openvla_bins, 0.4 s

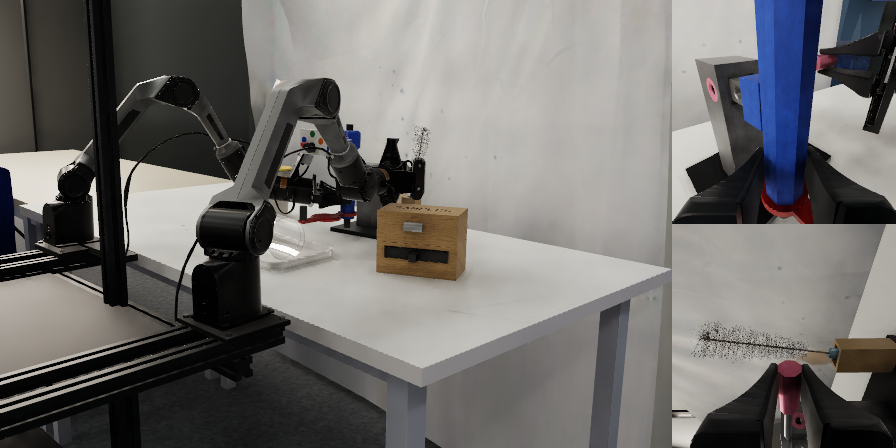R 153 -109 1515, 51 -16 85, -3 98 20, 18. L 20 -61 1577, 98 14 12, 9 20 -97, 32. Camera 349, 0 -98 -20

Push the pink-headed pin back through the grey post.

128 128 128 128 128 128 0 128 128 129 128 128 128 0
